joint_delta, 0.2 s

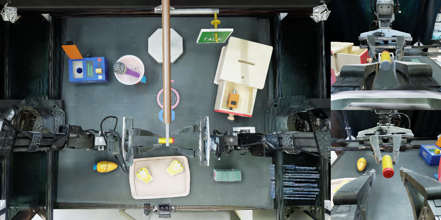R joints 12 11 57 14 -69 -5, -50 -28 157, 0 100 -1, 100 0 1, 37. L joints -12 12 55 -14 -68 7, -49 20 157, -1 -100 -1, -100 1 -1, 17. Camera 19 -3 861, 4 0 -100, 0 -100 0

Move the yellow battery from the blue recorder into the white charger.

R500496500501508499493 L500500500500500500494
